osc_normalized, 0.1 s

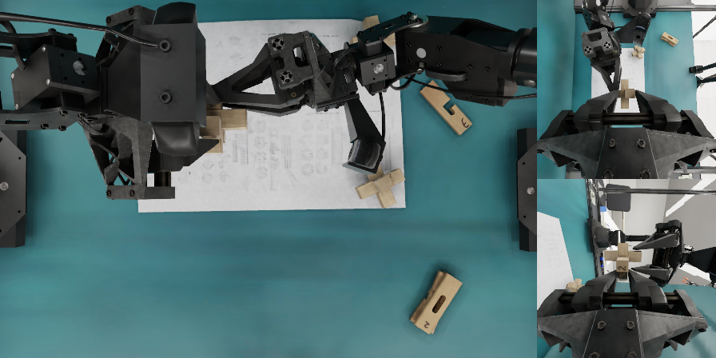R 93 57 237, -27 96 -5, -1 4 100, 19. L 63 66 271, 1 -59 -81, -100 -2 0, 35. Camera -4 6 698, 2 0 -100, 1 -100 0

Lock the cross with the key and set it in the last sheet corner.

[0.000, 0.000, 0.000, 0.000, 0.000, 0.000, 1.00, 0.000, 0.000, 0.000, 0.000, 0.000, 0.000, -0.13]
